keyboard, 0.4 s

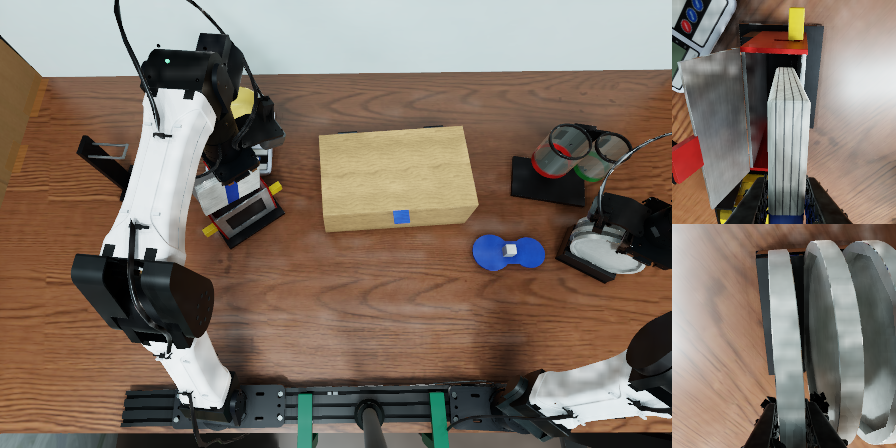R 489 673 202, 2 100 3, 51 -4 86, 8. L -190 593 316, -9 100 4, 58 9 -81, 14. Camera 799, -3 94 35, 100 3 0

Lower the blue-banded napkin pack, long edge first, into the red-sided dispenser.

R> d1 f6 w1 k1 x8 L> x14
